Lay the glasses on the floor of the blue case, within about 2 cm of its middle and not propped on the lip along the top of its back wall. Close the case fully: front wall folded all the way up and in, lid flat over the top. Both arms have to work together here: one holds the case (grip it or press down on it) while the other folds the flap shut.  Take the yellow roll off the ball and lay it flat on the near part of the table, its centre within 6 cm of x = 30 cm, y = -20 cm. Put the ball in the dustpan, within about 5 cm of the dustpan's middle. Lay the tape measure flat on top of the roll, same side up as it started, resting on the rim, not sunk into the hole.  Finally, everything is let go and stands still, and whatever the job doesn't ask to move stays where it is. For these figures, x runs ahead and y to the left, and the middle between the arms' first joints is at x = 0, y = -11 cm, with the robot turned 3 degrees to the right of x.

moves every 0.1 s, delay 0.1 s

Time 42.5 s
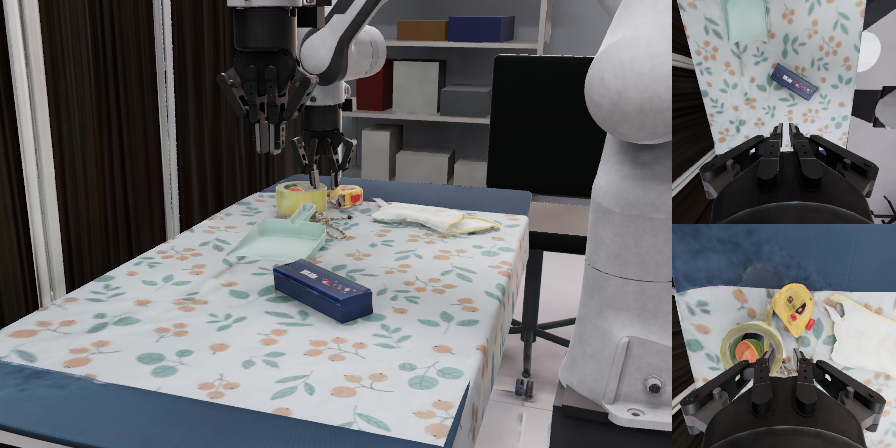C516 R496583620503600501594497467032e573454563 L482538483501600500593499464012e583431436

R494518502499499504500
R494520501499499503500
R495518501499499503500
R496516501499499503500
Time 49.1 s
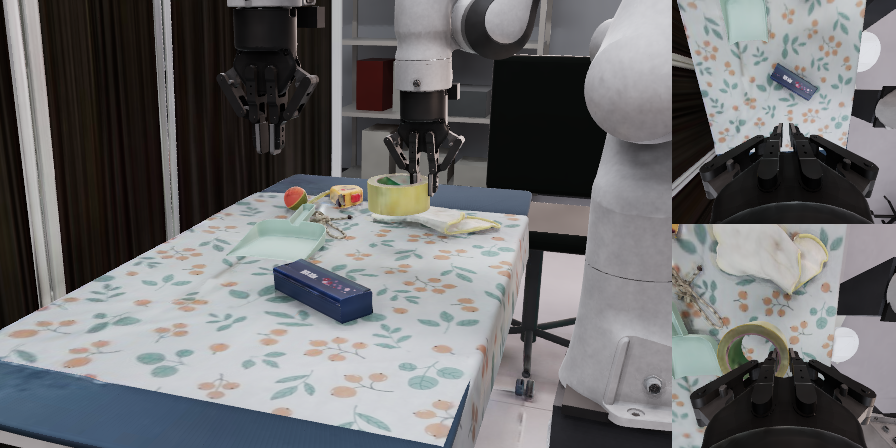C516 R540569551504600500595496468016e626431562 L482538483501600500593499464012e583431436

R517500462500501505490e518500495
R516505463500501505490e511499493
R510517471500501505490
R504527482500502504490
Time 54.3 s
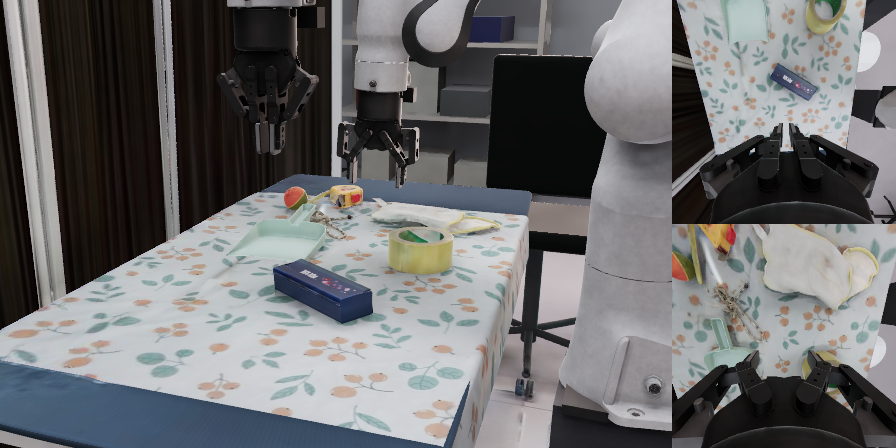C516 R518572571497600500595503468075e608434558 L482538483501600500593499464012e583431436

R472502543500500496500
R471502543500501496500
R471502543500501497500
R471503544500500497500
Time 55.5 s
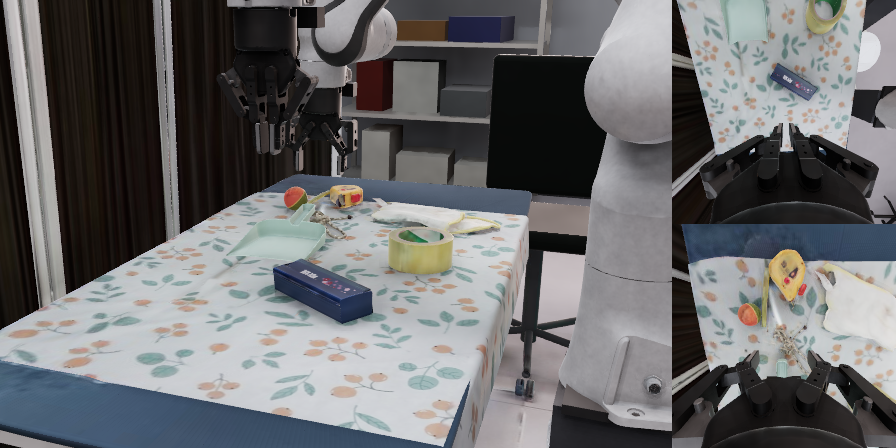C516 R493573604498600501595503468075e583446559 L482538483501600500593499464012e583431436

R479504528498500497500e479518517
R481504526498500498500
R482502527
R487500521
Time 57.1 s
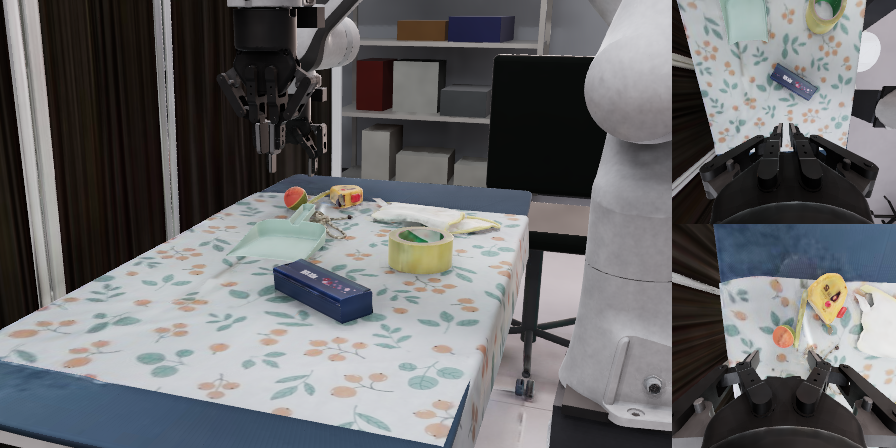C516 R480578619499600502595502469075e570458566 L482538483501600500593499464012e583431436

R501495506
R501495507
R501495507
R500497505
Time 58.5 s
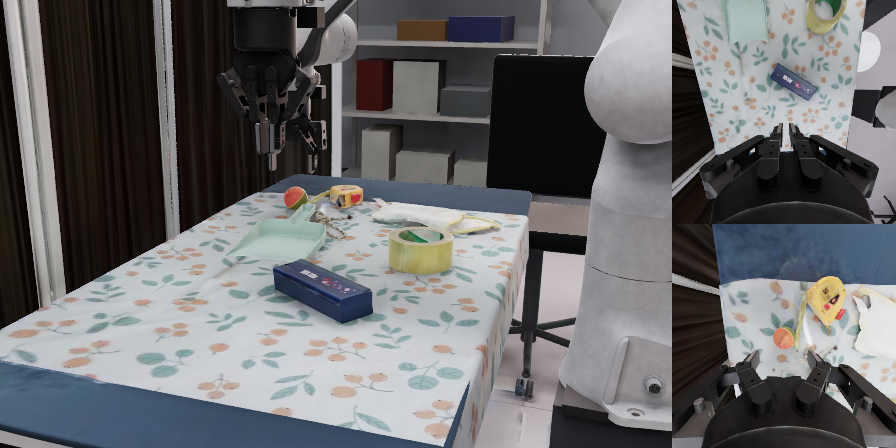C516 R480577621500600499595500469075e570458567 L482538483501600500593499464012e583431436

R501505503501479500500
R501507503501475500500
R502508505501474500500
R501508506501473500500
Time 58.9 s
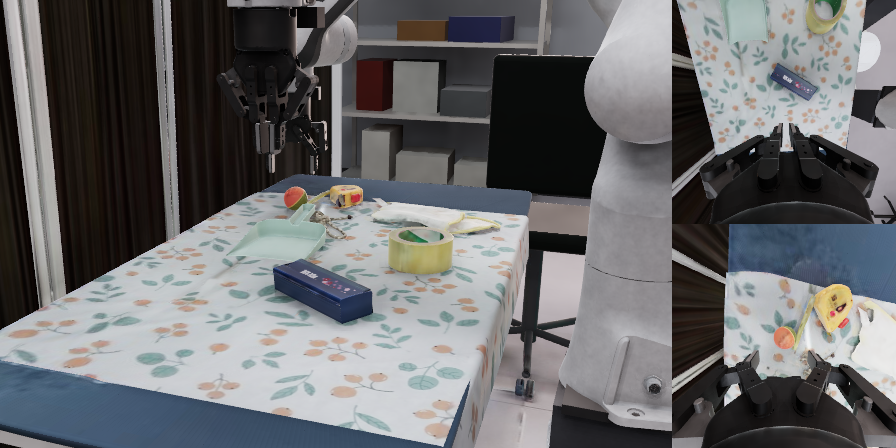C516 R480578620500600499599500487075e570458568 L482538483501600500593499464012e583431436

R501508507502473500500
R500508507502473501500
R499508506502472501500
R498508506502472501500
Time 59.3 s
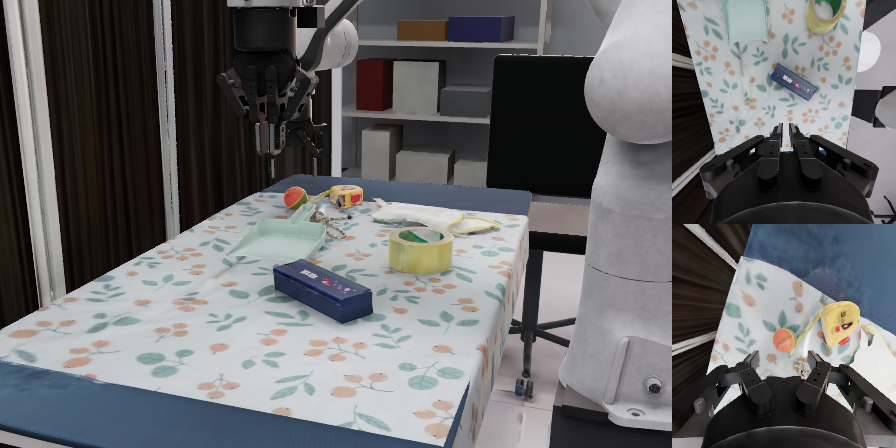C516 R481580621501600498599499514075e570459570 L482538483501600500593499464012e583431436

R499508506502472501500
R498507506502472501500
R498507506502473502500
R498507506502473502500
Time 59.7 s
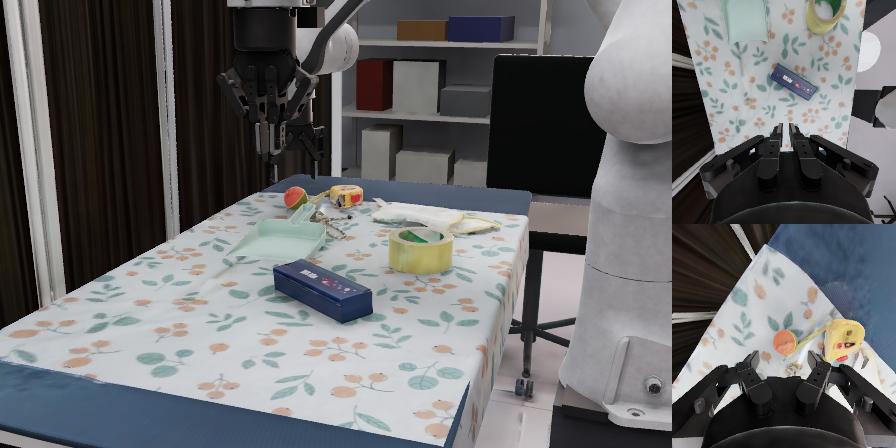C516 R481582621501600498592500540075e570459572 L482538483501600500593499464012e583431436

R498508506503472502500
R499508506503472501500
R499508505502472501500
R499508504502472501500
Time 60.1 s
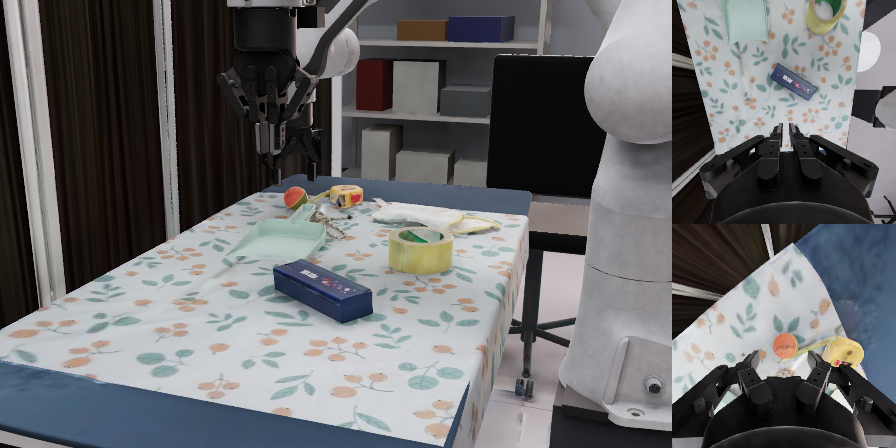C516 R481584622501600498578500563075e570460575 L482538483501600500593499464012e583431436

R499512505502476501500
R498515505502480502500
R498513505502486502500
R498514504502491501500
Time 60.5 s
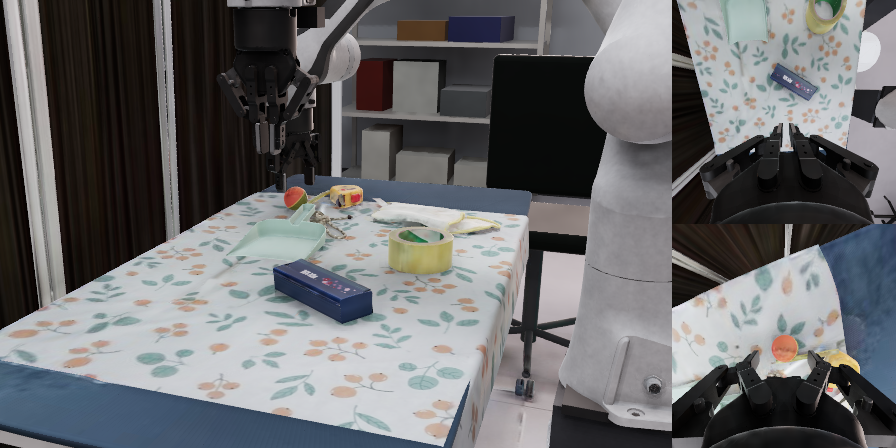C516 R482586623501600498562501578075e570461576 L482538483501600500593499464012e583431436

R498512503502495501500
R497511503502497501500
R496511503502497501500
R496511503502498502500
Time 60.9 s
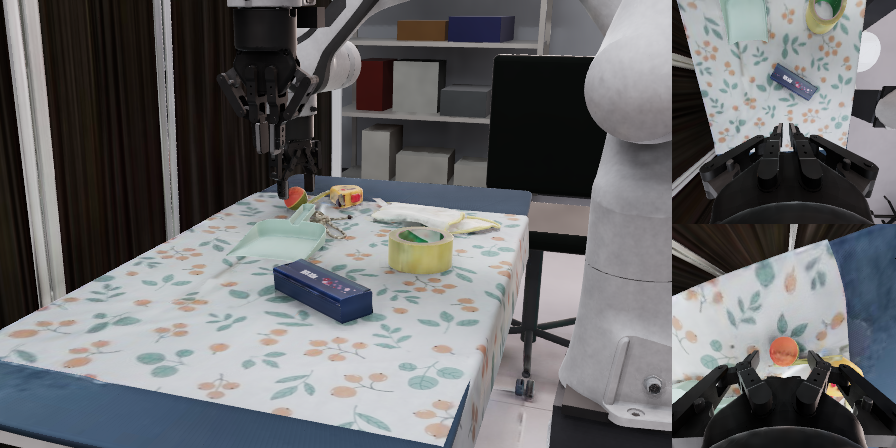C516 R482590623502600498559501581075e569463577 L482538483501600500593499464012e583431436

R496511504502498502500
R497510504502498502500
R497507503502498501500
R497504503502498501500
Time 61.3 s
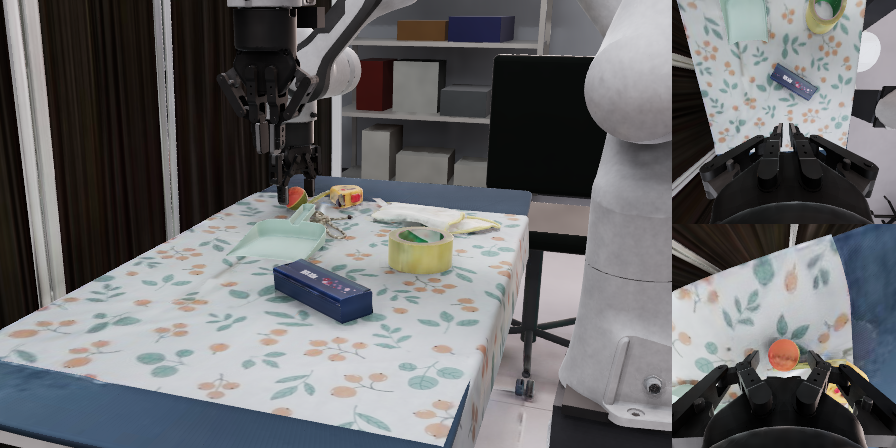C516 R482593623501600498558501581075e568464578 L482538483501600500593499464012e583431436

R496502502502498501500
R496500503502498502500
R497500502502498502500
R497501502
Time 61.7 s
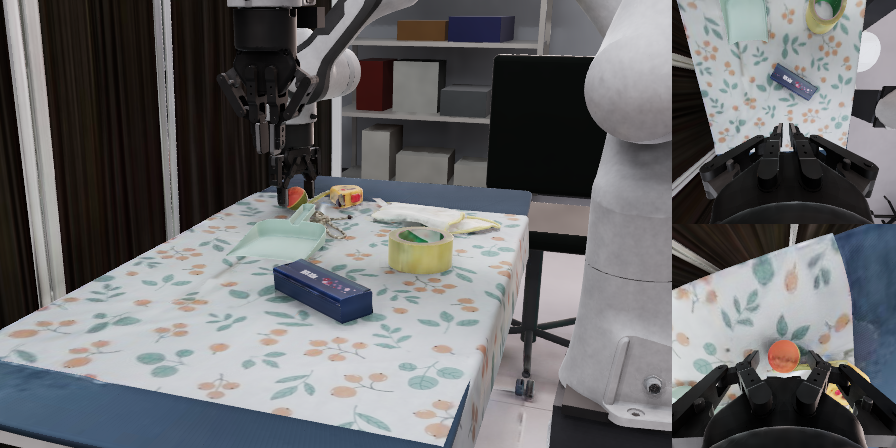C516 R482593623501600498558501581075e568465578 L482538483501600500593499464012e583431436

R498501502
hold
hold
hold
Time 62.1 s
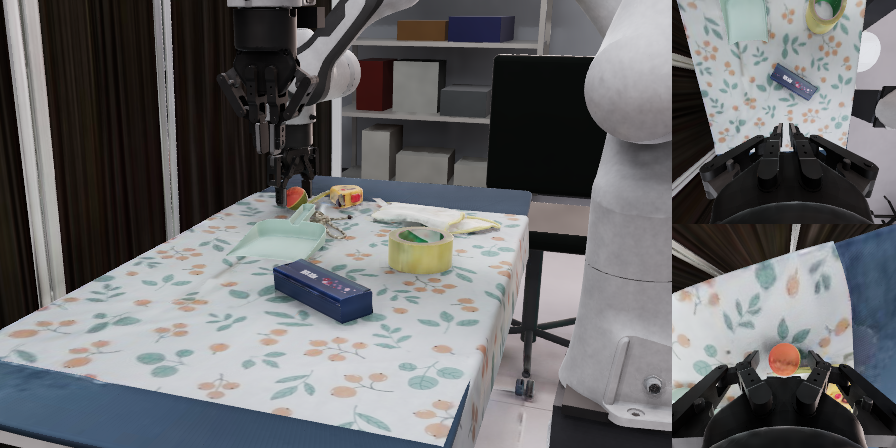C516 R481593624500600500557500582075e568465578 L482538483501600500593499464012e583431436

hold
R502500499
R502500499
R502500499
R502500499
R502500499
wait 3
R500498499
R500498499
R500498499
R500498499
R500498500
R501498500
R501498500500501500460
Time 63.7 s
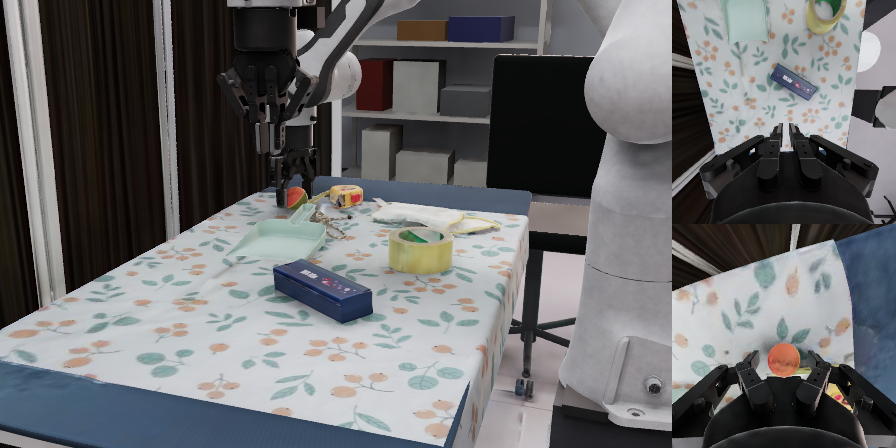C516 R481594624500600500557500582075e568465578 L482538483501600500593499464012e583431436

R501498500500501499460
R501499500500500499460
R501499499500500499460
R501500499500500499460
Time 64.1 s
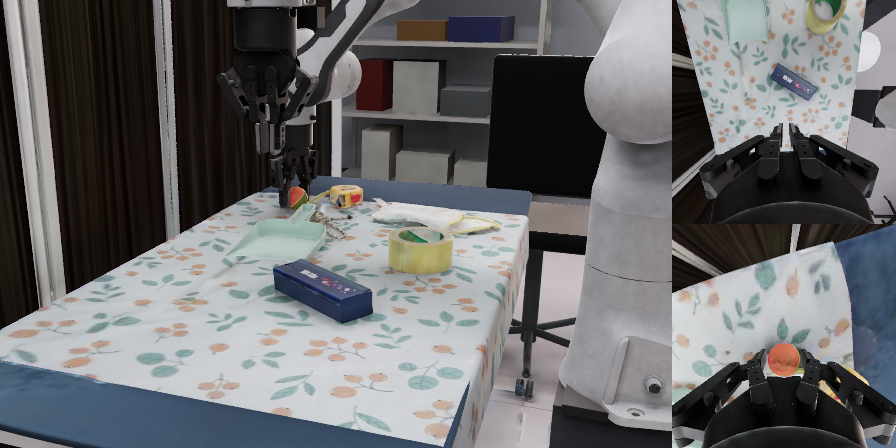C516 R481593624499600500557500582049e568465578 L482538483501600500593499464012e583431436

R501500499500501499460
R502481499500501499461
R502460499500500499461
R501443495500501499461
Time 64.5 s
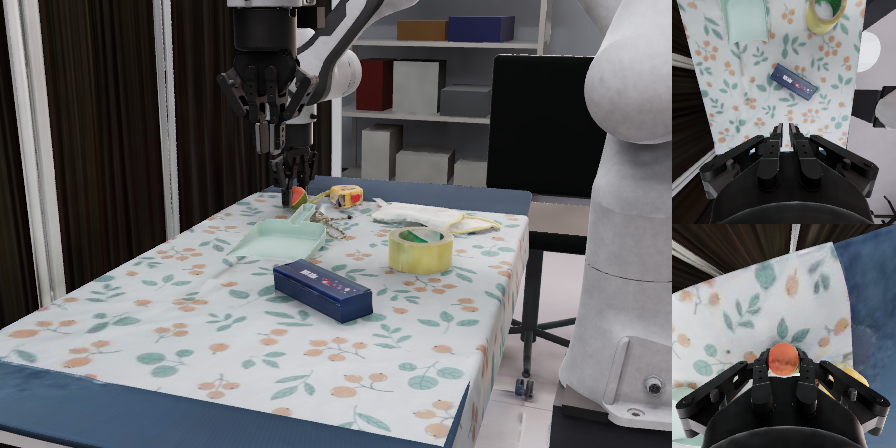C516 R481592624500600500557500582038e569463578 L482538483501600500593499464012e583431436

R501432490
R502445479500509500490
R503462469500516499490
R505483459500521499490
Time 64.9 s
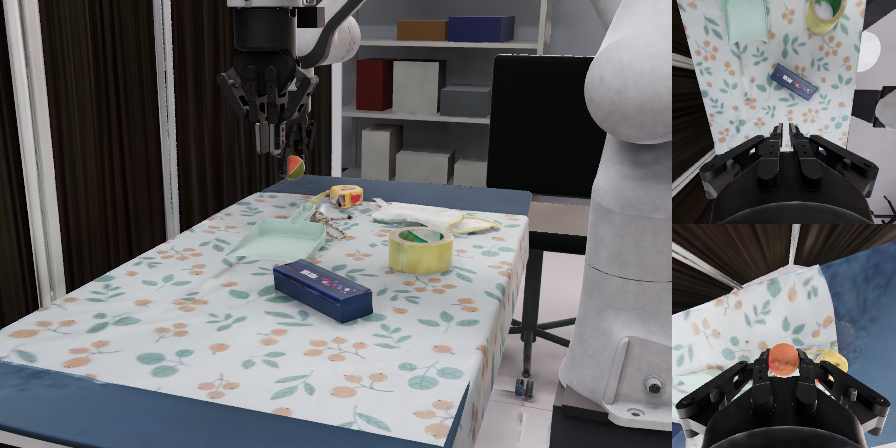C516 R480575621499600499560501580038e574456575 L482538483501600500593499464012e583431436

R505497454500522498490
R504502453500523499490
R503502454501523500490
R501500457501524501490
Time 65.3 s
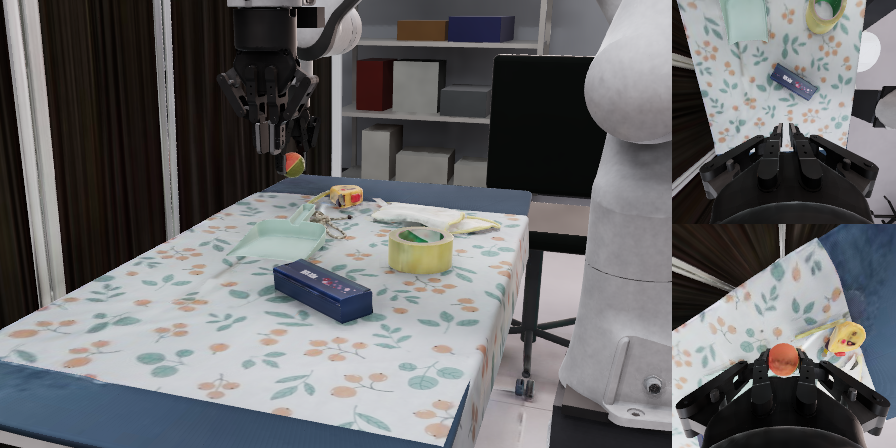C516 R481573607501600499576500565038e576452569 L482538483501600500593499464012e583431436

R500498458501524501490
R499498458501524502490
R498498458501524502490
R498498457501524502490
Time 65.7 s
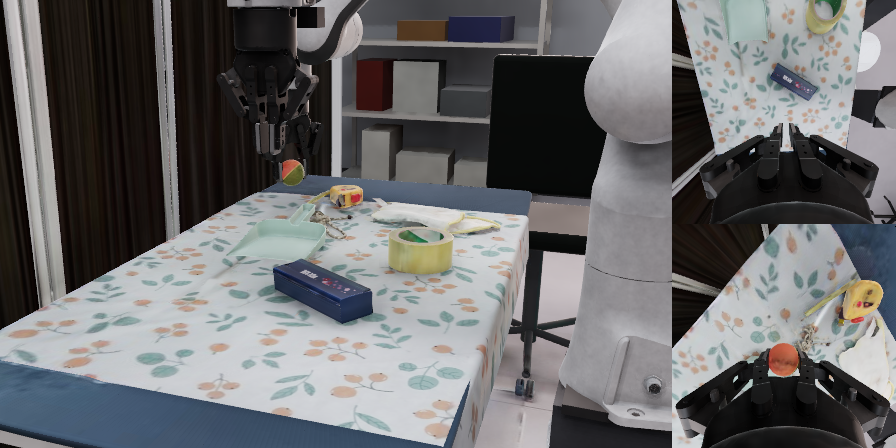C516 R481573594502600500589498546038e577450563 L482538483501600500593499464012e583431436

R498498457500524502490
R498498457500524503490
R498498457500524503490
R498498456500524503490
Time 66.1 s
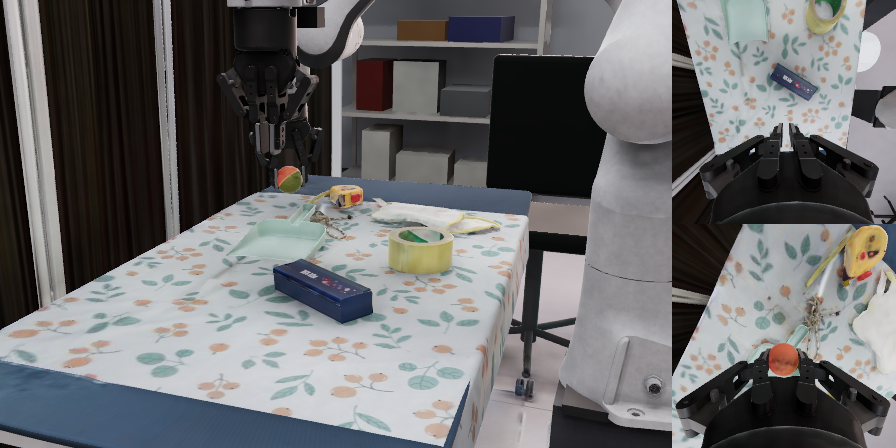C516 R481573580502600501597498524038e578449558 L482538483501600500593499464012e583431436

R497498456500524503490
R497502457499525503490
R496506459499525502490
R497519470499518502490
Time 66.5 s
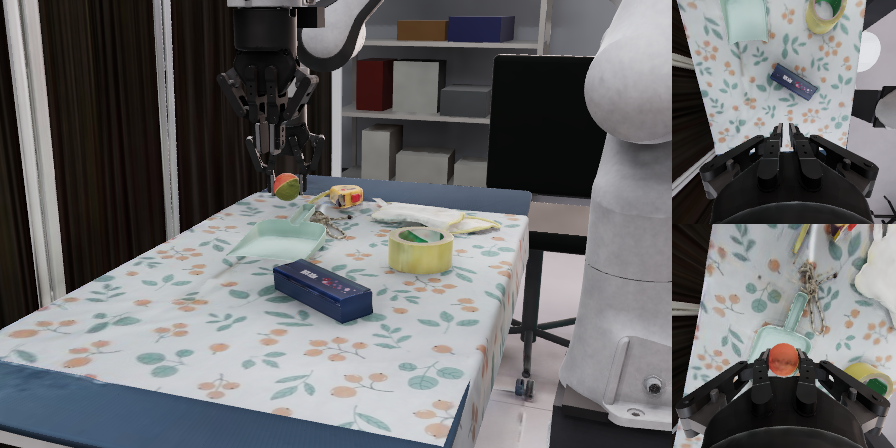C516 R481574566502600501600498501038e579448553 L482538483501600500593499464012e583431436

R496528482499511502490e487511494
R494528492499506502490e486512498
R493530499499504502490
R492529501499503502490
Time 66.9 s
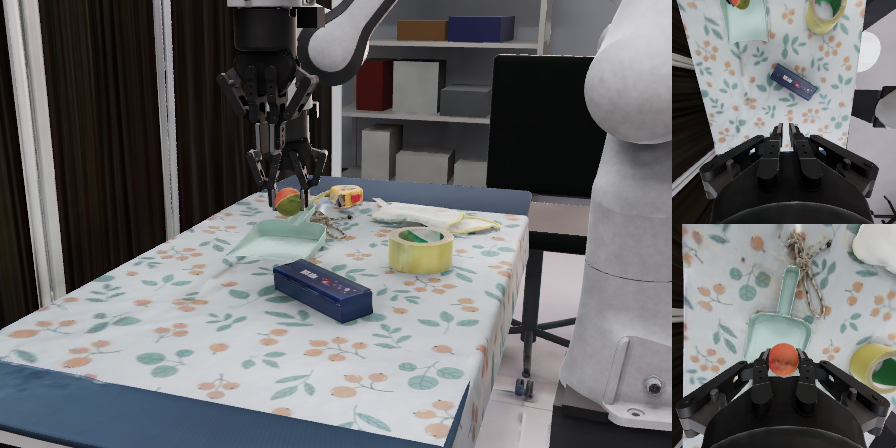C516 R482579560502600501600498491038e578450550 L482538483501600500593499464012e583431436

R491527501499503502490
R491521499498502502490
R490518498498502503490
R490516498498502503490
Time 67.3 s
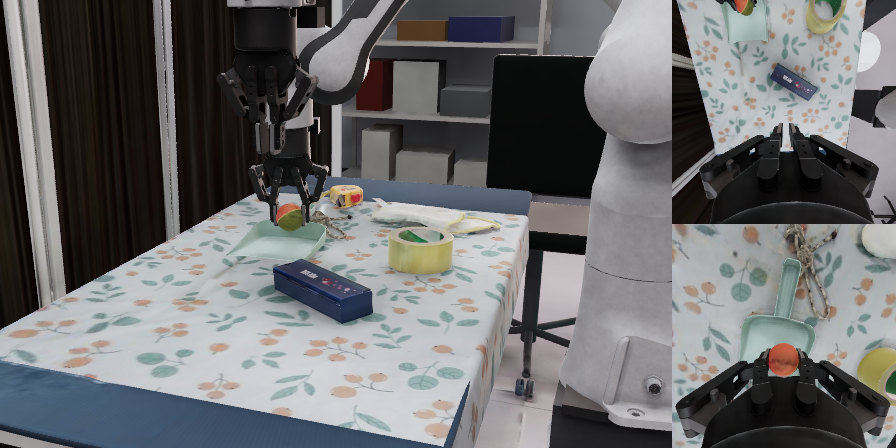C516 R483586561502600502599498490038e575452550 L482538483501600500593499464012e583431436

R490515498498502503490
R491514499498502502490
R491513499498502502490
R491512499498502502490
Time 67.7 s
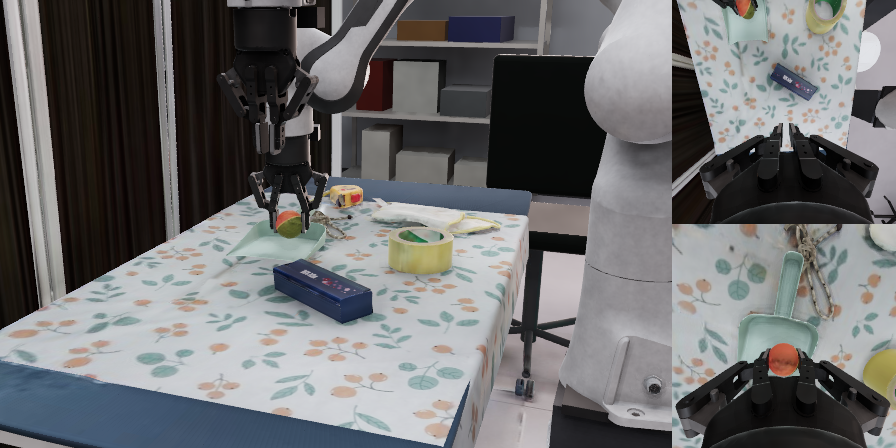C516 R483588560502600502599498489038e574453550 L482538483501600500593499464012e583431436

R490512499498501502490
R490512499498501502490
R490511498498501502490
R489509499498501502490
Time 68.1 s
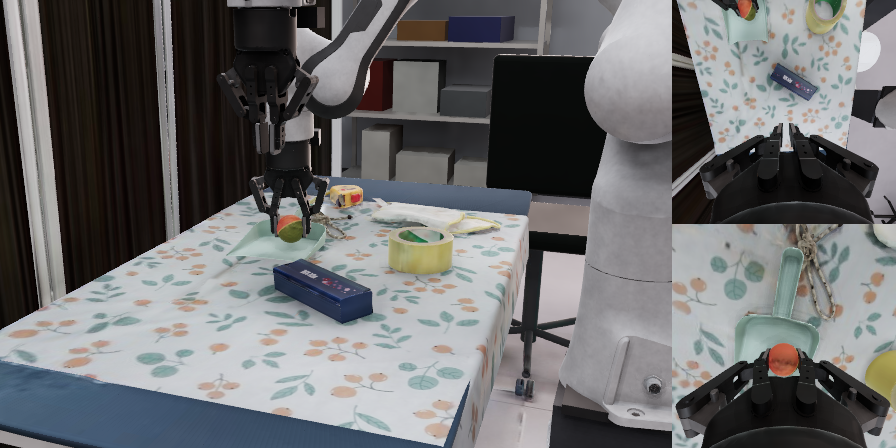C516 R483590560502600502599498489038e573454550 L482538483501600500593499464012e583431436

R489507499498501502490
R488506499498501503490
R488505499498501503490
R489505499498501502490
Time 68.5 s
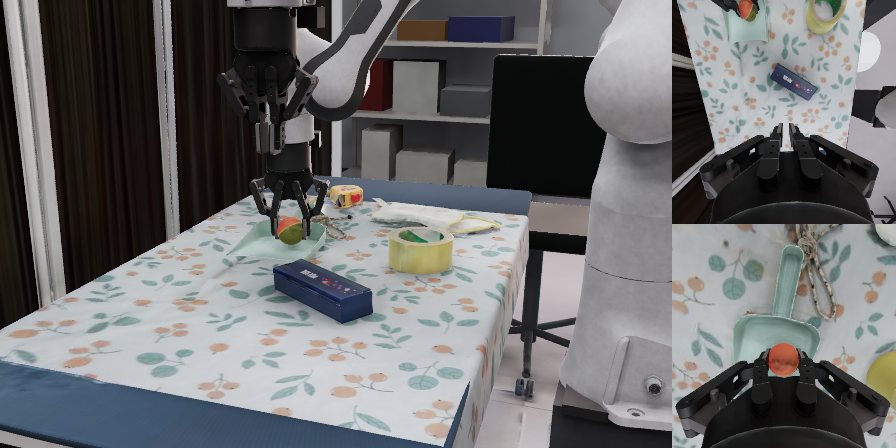C516 R483591560502600502599498489038e572455550 L482538483501600500593499464012e583431436

R491505499
R492504500
R493502500
R496501500
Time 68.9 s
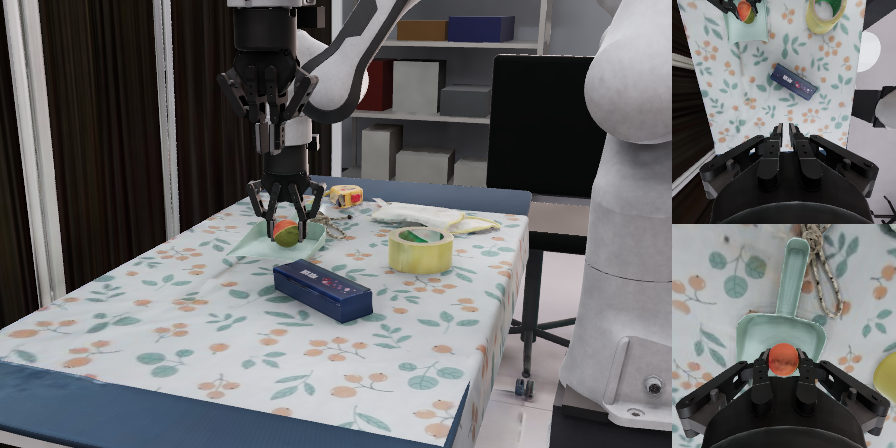C516 R481592560501600500599499488038e571456550 L482538483501600500593499464012e583431436

R498500500
hold
hold
R502499500
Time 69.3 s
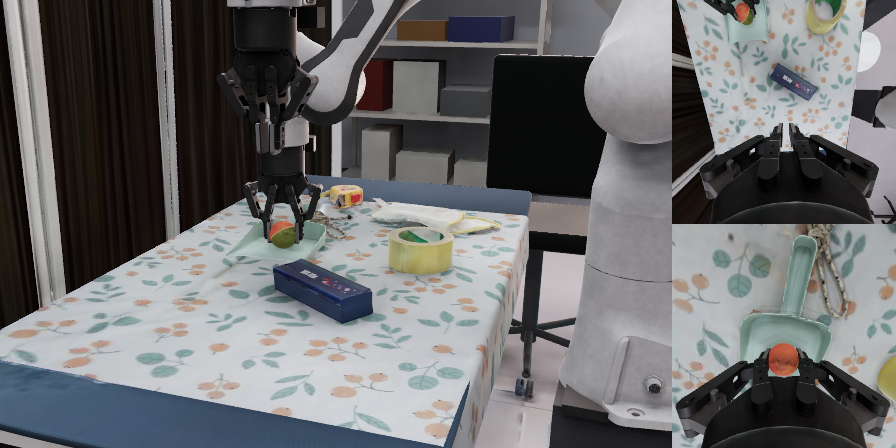C516 R480593560500600500599500488038e570457550 L482538483501600500593499464012e583431436

R502499500
R502499500
R502499500
R502499500
R502499500
R502499500
R502499500
R502499500
R502499500
R502499500
R502499500
R502499500500500500529
R502499500500500500529
R502499500500500500529
R502499500500500500522
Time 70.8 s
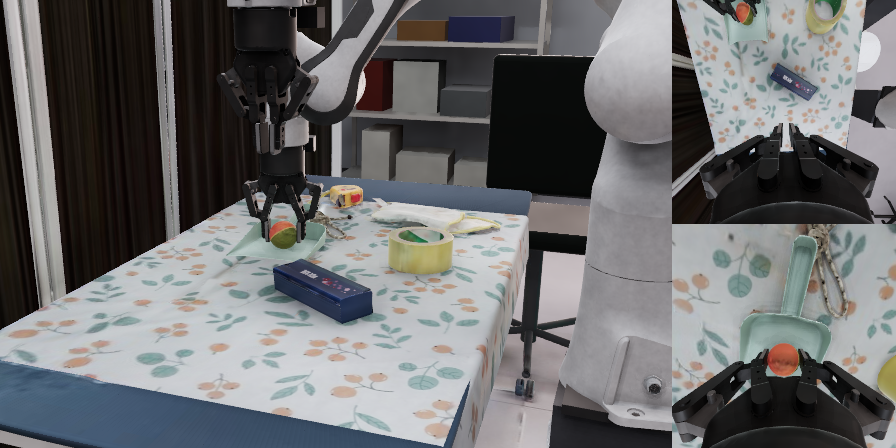C516 R480593560500600500599500488054e571456550 L482538483501600500593499464012e583431436

R502478500500500500514
R502457500500500500505
R505444506
R508438514501499500500
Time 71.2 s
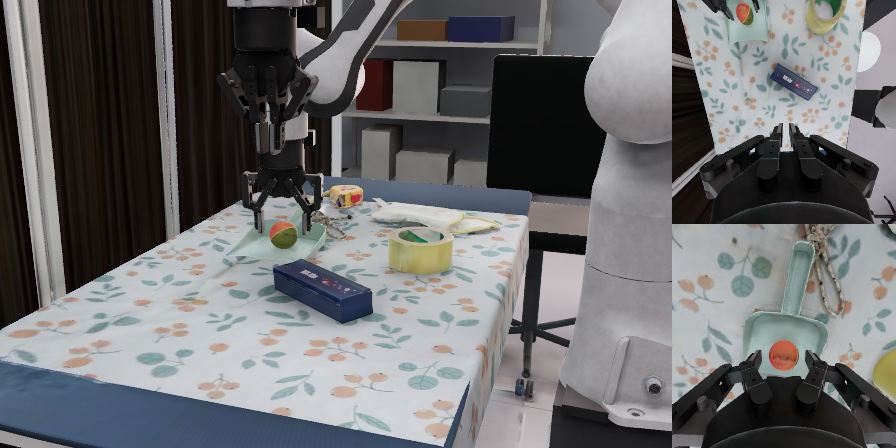C516 R479588560500600499599500488067e573454551 L482538483501600500593499464012e583431436

R514453527501496500500
R520472536502493500500
R524490543502492499500
R525500546502492499500
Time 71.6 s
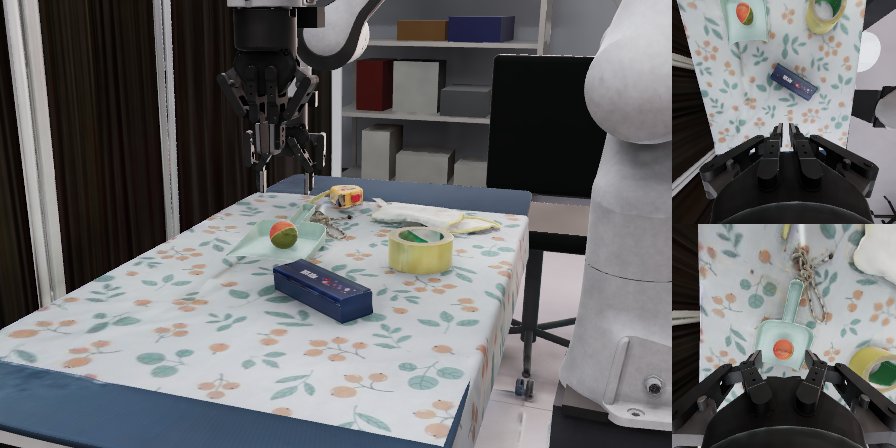C516 R481573566499600498600501491067e581447554 L482538483501600500593499464012e583431436

R524503545502492499500
R522502544503492500500
R519500543503491500500
R518499543503491501500
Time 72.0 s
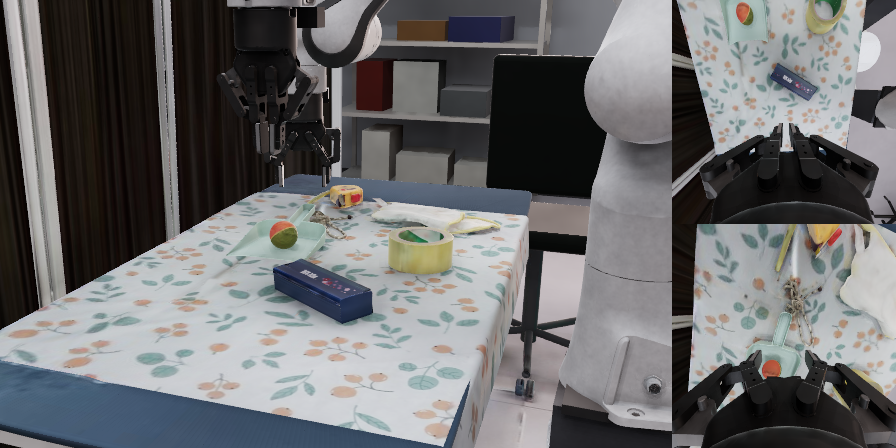C516 R488574579501600498600499498067e583446558 L482538483501600500593499464012e583431436

R517499543502491501500
R517499544502491502500
R517500545503491502500
R517500544503492502500
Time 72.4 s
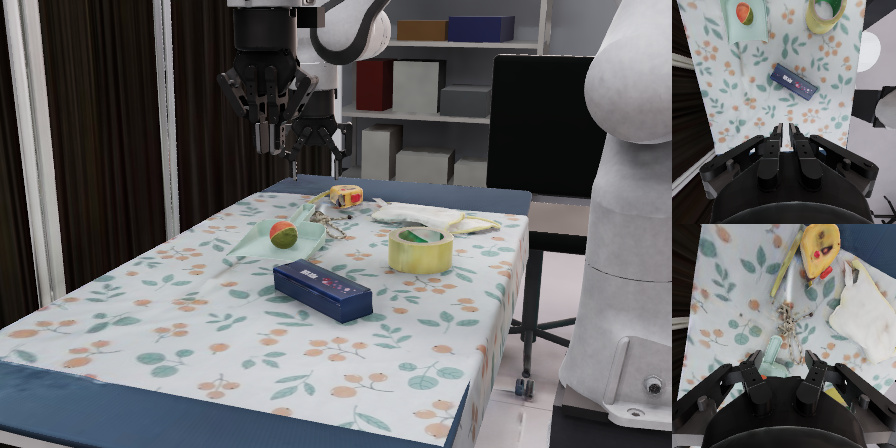C516 R493574592502600498600499507067e585445562 L482538483501600500593499464012e583431436

R517500544503492502500
R517500543502492501500
R517500544502491501500
R517500544502491501500
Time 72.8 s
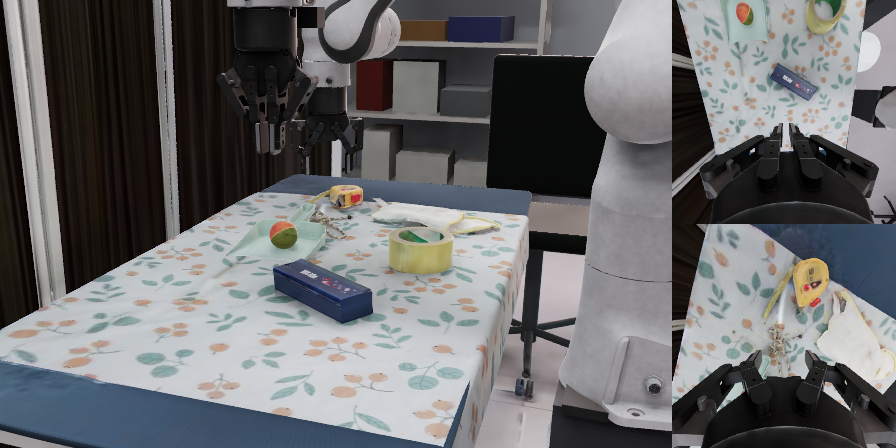C516 R499574605501600498599499514067e586444565 L482538483501600500593499464012e583431436

R517502543502492501500
R516504543502492501500
R515507540502492501500
R512509535502493501500
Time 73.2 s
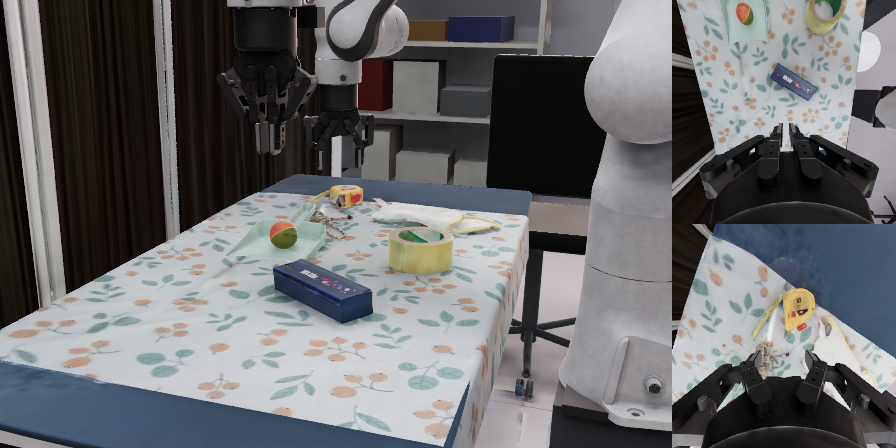C516 R504574617501600498598499522067e588444569 L482538483501600500593499464012e583431436

R509510530502494501500
R503510521502496501500
R501512517502497501500
R499512516502497501500
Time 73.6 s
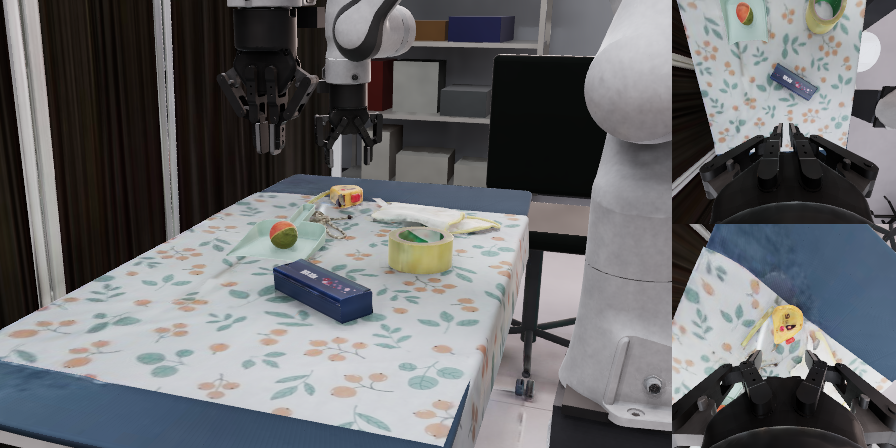C516 R509574625501600498596499527067e588444572 L482538483501600500593499464012e583431436

R498512516502497501500
R498511516502498502500
R498511516
R497510516502499501500
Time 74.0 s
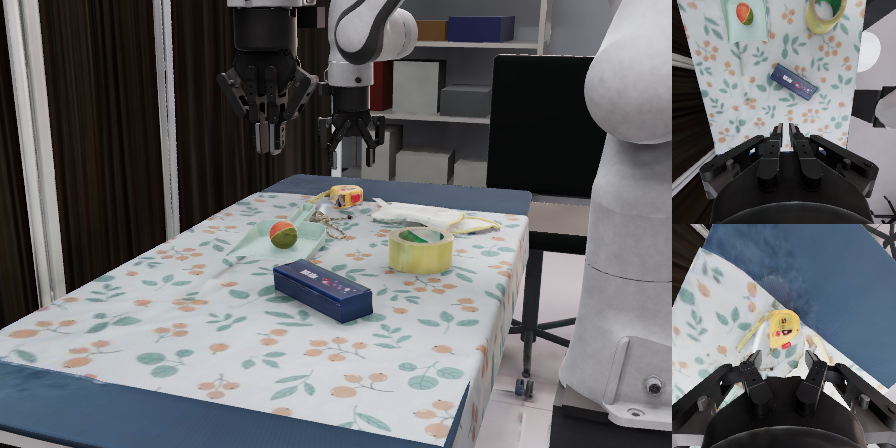C516 R510576628501600499595499530067e588445573 L482538483501600500593499464012e583431436

R497510515502498501500
R497510514
R495509512
R494508510
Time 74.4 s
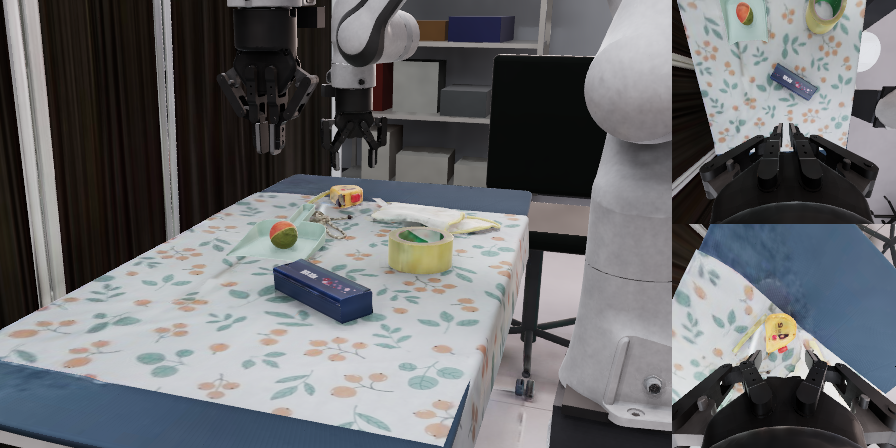C516 R511577630501600499595499532067e587445574 L482538483501600500593499464012e583431436

R493507508
R492506508
R493506507
R494504505
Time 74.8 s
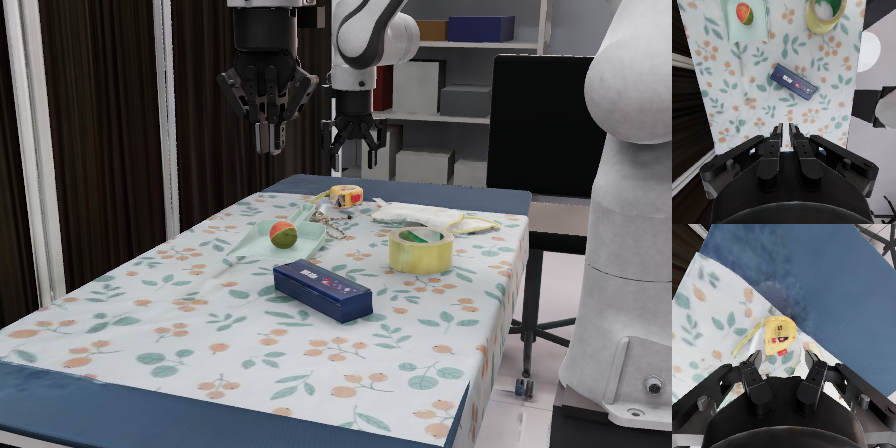C516 R511578631500600500595500532067e587446574 L482538483501600500593499464012e583431436

R496502504
R498500502
hold
hold
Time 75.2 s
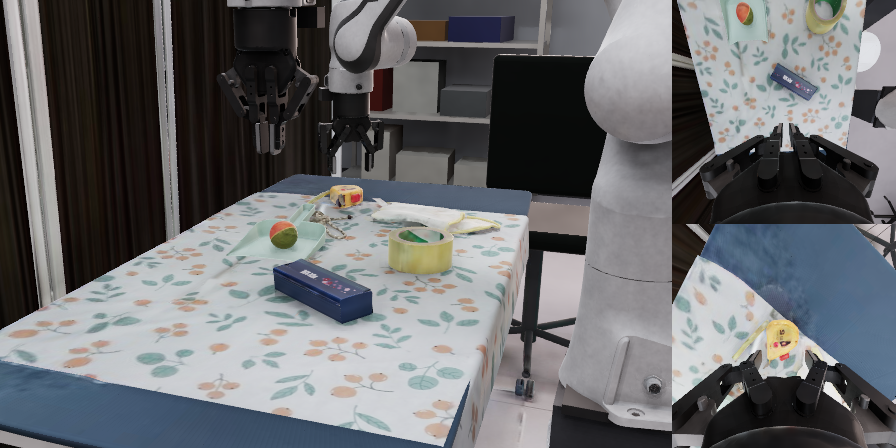C516 R509579632500600500595500532067e585447575 L482538483501600500593499464012e583431436

R501498499
R501499499
R501499498
R501499498
R501499498
R501499498
R501499498
R501499498
R501499498
R501499498
R501499499
R502499499
R502499499
R502499499
R502499499
R502499499
R499511504499497500518
R497521508499494500518
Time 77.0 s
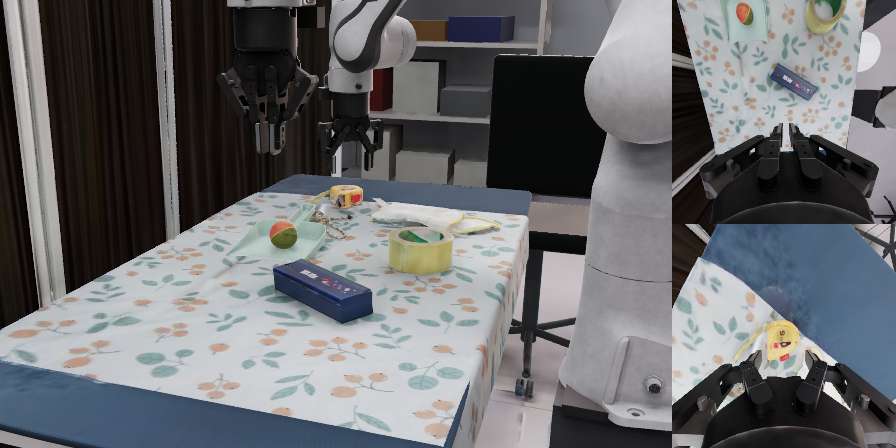C516 R509579633500600501595500532069e585447575 L482538483501600500593499464012e583431436

R497522509499494500515
R497528510500496500506
R494530510
R491530509
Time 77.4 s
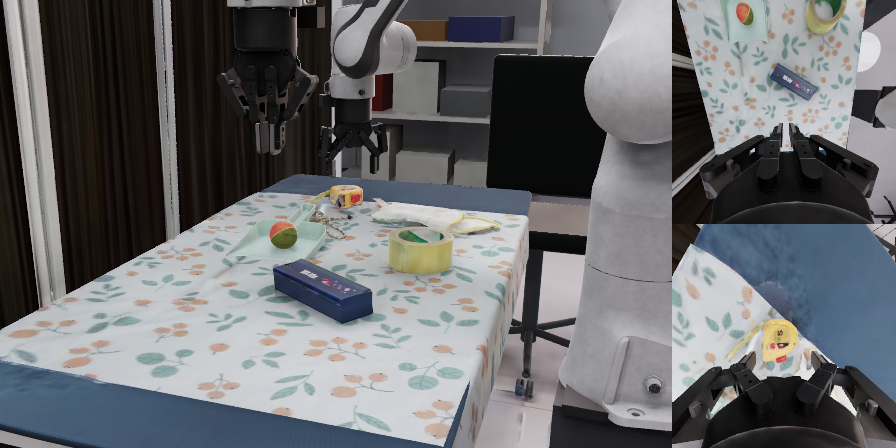C516 R511583633501600499593499537085e583449576 L482538483501600500593499464012e583431436

R490524508
R489522508
R489519508
R489518509
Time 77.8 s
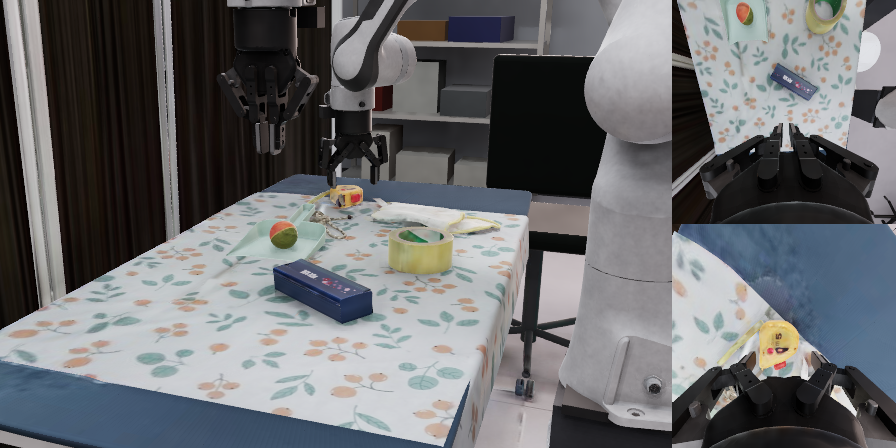C516 R511588633502600499593499537085e580451577 L482538483501600500593499464012e583431436

R490518508
R490518508
R491519508
R490517508
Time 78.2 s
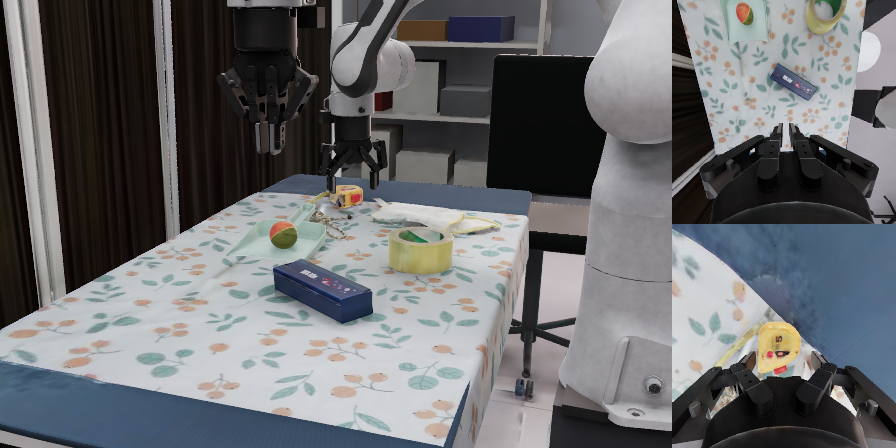C516 R511591633501600499593499537085e579453577 L482538483501600500593499464012e583431436

R490514508
R490512508
R490509507
R491509507
